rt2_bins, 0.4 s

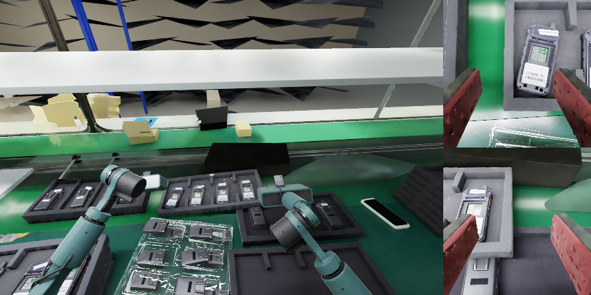R 781 -197 198, 83 0 -56, 5 -99 9, 45. L 806 276 160, 58 -5 -81, 6 -99 10, 45. Base. Camera 299 0 709, 83 0 -56, 0 -100 0

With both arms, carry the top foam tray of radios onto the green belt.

0 126 128 131 129 127 128 122 126 128 130 128 127 128 120 128 128 128
